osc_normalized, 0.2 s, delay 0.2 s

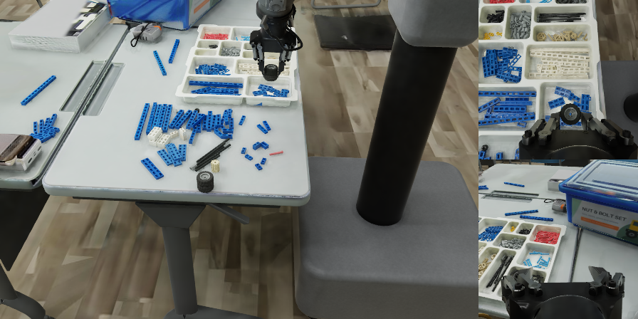R 290 -334 122, 78 19 -60, 23 -97 -1, 88. L 316 42 70, 0 -34 -94, -100 0 0, 30. Camera 326 934 568, 5 -77 -64, -100 -7 0

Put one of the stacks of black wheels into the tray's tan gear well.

[0.000, 0.000, 0.000, 0.000, 0.000, 0.000, -1.00, 0.042, -0.175, -0.010, 0.003, -0.004, -0.003, 1.00]
